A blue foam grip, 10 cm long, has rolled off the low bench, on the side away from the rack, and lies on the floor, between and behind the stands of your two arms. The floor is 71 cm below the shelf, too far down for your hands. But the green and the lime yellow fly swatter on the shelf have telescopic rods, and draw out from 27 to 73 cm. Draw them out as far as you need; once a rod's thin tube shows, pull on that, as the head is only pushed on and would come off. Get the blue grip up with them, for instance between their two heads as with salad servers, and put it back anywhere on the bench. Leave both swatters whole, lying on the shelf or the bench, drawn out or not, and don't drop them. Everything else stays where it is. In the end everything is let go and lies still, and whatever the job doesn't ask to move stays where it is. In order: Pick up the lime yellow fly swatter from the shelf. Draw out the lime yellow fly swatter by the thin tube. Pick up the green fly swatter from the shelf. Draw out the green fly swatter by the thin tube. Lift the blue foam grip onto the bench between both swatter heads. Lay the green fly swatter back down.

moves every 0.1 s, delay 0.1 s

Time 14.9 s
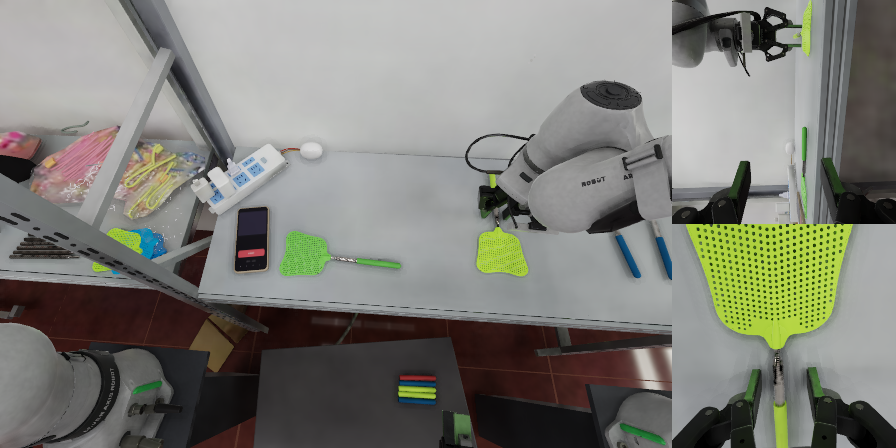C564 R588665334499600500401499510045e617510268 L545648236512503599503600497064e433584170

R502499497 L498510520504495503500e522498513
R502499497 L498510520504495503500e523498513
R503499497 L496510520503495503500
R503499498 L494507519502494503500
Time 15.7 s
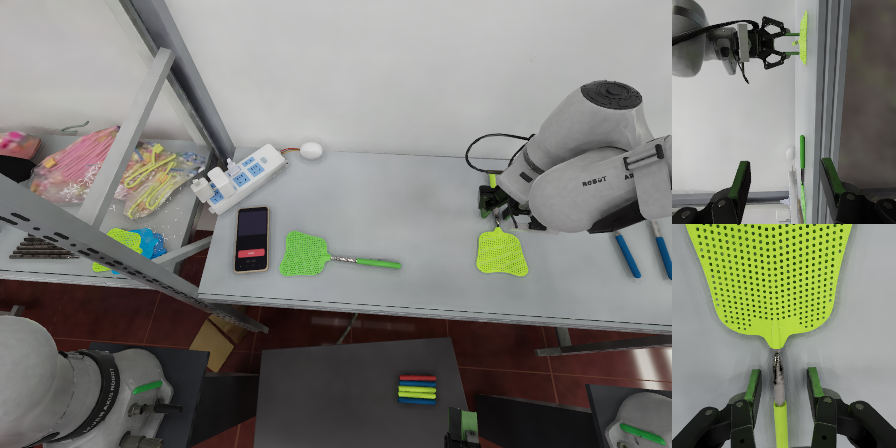C564 R588665334499600500401499510045e617510268 L548650237513501599502600499064e438584173

R503499497 L489503519502493502500
R503499497 L489503519502493502500
R503499497 L489504519501494503500
R503499497 L489504519501494503500
R503499498 L489504519501494503500
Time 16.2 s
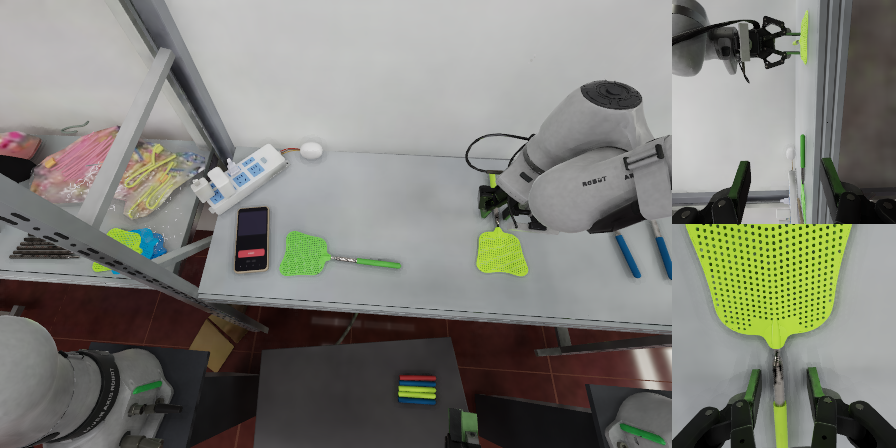C564 R588665334499600500401499510045e618510268 L548650237513501599502600499064e438584173

R503499498 L489504520502494503500
R503499497 L489504520502494503500
R503499497 L489504520502494503500
R500500500 L500500500500500500500
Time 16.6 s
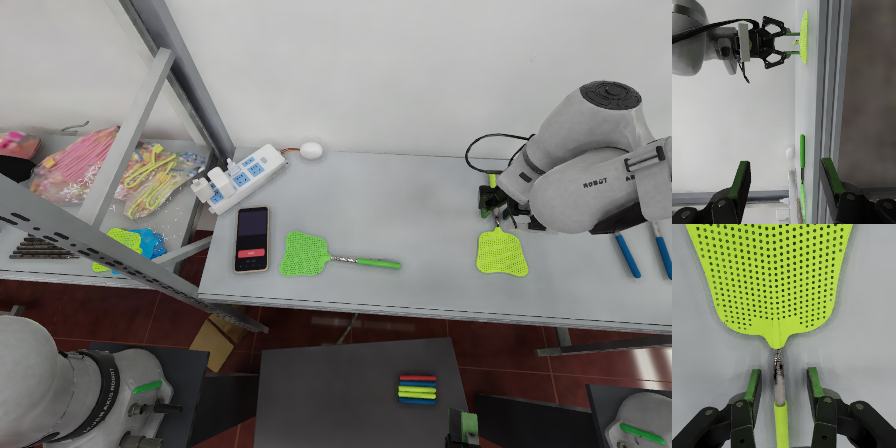C564 R588665334500600500401500511045e618510268 L548650237513501599502600499064e438583173

hold
hold
L497501504
L496503508
L495503510
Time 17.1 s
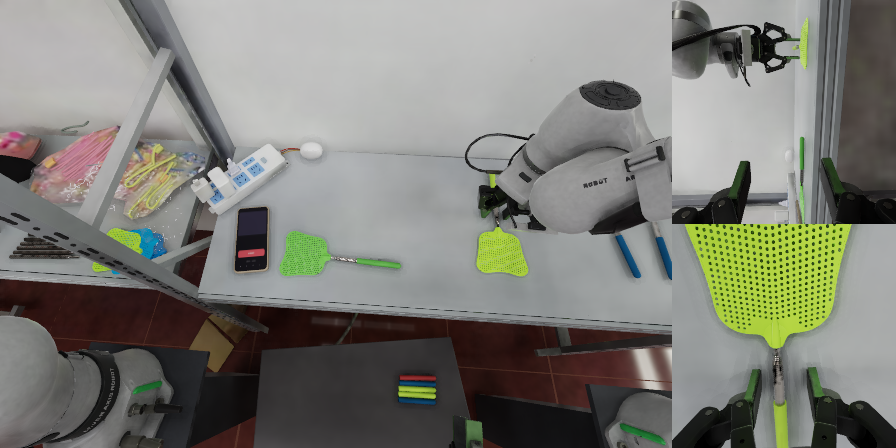C564 R588664334500600500401500511045e618510268 L549650234515502599503600498064e438583173

L495503510
L496502510
L496502510
L496502510
L496502510
L496502510
L496502510
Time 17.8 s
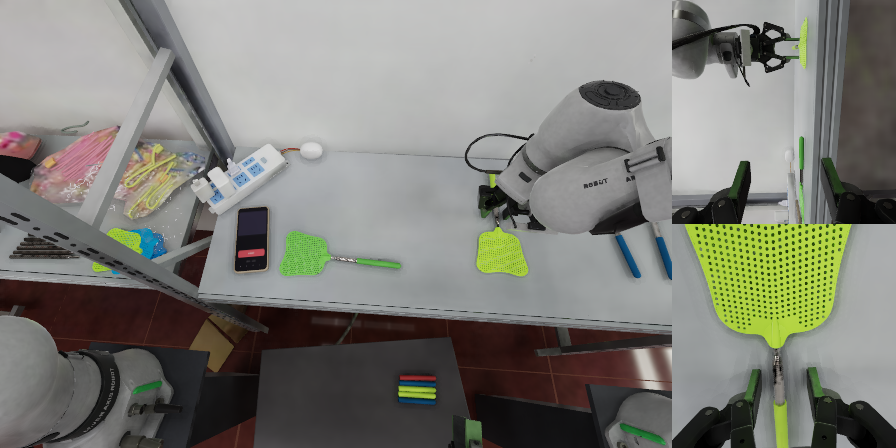C564 R588664334500600500401500511045e618510268 L549650235515502599503600498064e438583173

L496501508
L497500504
L497499501
L497499500
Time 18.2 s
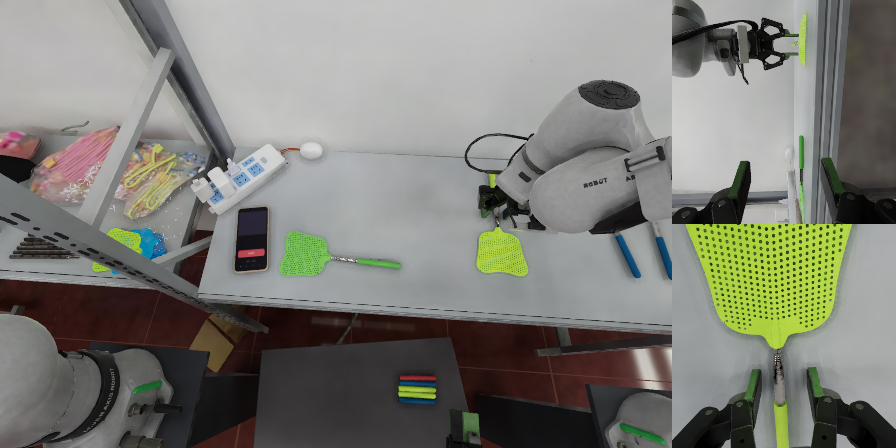C564 R588664334500600500401500511045e618510268 L548651237513502599502600498064e439583173

L497499500
L497499500
L498499500
L498498500
L498498500
L498498500
L498498500
L498498500
L498499500
L498499500
L498499500
L498499499
R502500499 L498499499
R503499497 L498499499
R503499497 L498499499
R503499497 L498499499
R503499497 L498499499
R503499497
R503499497
R503499497
